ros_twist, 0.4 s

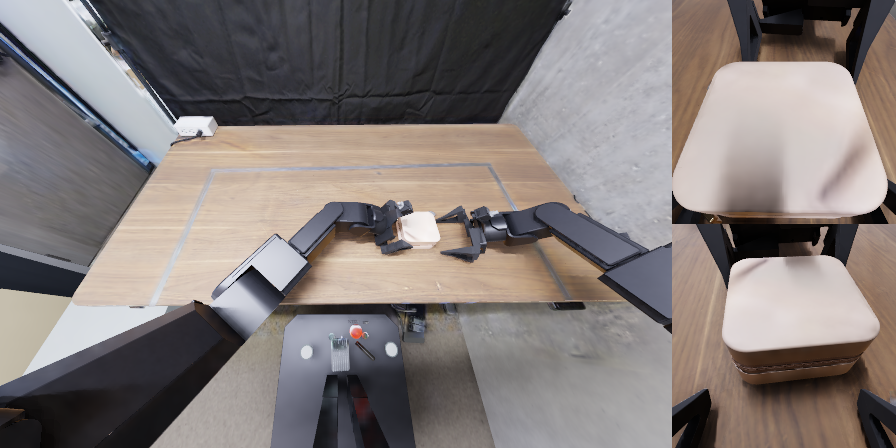R 459 -280 18, 10 87 -49, 99 -12 0, 100. L 474 -175 18, 1 -88 -47, -100 -1 0, 96. Base. Camera 220 26 507, 50 0 -87, 0 -100 0

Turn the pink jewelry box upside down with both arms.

right_twist: {linear: {x: 0.030, y: 0.057, z: 0.009}, angular: {x: 0.05, y: -0.02, z: 0.03}}
right_gripper: {position: 0.100}
left_twist: {linear: {x: 0.000, y: 0.000, z: 0.000}, angular: {x: 0.00, y: 0.00, z: 0.00}}
left_gripper: {position: 0.090}
cmd_vel: {linear: {x: 0.000, y: 0.000}, angular: {z: 0.000}}
